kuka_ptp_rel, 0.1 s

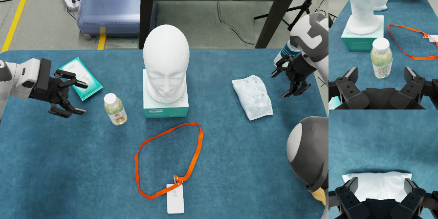R joints -9 48 -14 -79 26 111 -5, 657 -430 80, -12 29 -95, -96 -30 2, 83. L joints 21 14 -3 -124 -51 113 90, 526 257 186, 7 -74 -67, -100 -9 0, 83. Camera 198 -9 861, 40 1 -91, 3 -100 0

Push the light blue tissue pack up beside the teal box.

R: PTP_REL {A1 -0.03, A2 0.87, A3 0.35, A4 -0.32, A5 0.28, A6 1.24, A7 -0.20}
R: GRIP(82.9)
L: GRIP(83.0)
